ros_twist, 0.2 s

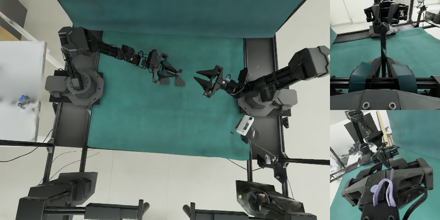R 43 -120 192, 36 93 1, 93 -36 -1, 23. L 68 -21 130, -23 -96 -16, -97 24 -8, 8. Camera -313 13 1048, 21 1 -98, 6 -100 0

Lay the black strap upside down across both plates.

right_twist: {linear: {x: -0.037, y: -0.103, z: 0.036}, angular: {x: 0.01, y: 0.00, z: 0.01}}
right_gripper: {position: 0.022}
left_twist: {linear: {x: 0.009, y: 0.019, z: -0.015}, angular: {x: 0.32, y: -0.21, z: 0.21}}
left_gripper: {position: 0.000}
